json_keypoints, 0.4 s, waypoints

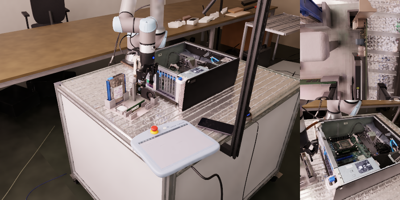R 460 -290 115, 1 0 -100, -11 99 0, 55. Camera 1422 -1109 746, -65 57 -50, 66 76 0
{"arm": {"points": [459.0, -289.2, 235.4, 463.7, -326.8, 115.6, 455.6, -252.6, 115.2]}}

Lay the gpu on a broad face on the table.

{"arm": {"points": [459.0, -288.8, 178.0, 463.1, -321.7, 58.1, 456.0, -256.3, 57.9]}}
